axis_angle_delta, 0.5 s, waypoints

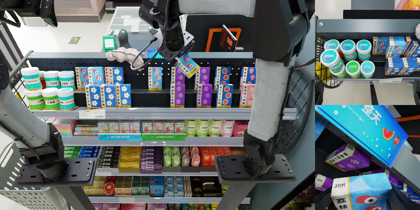R 331 -86 175, 46 -26 -85, 51 -71 49, 52. L 275 323 325, 50 0 -87, -1 -100 -1, 98. Camera -279 4 551, 71 -2 -70, -2 -100 0

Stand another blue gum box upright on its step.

right position: -3.7 7.7 -1.0; rotation: 0.57 -0.53 -0.62 51.1; gripper: 4.5
left position: 0.0 0.0 0.0
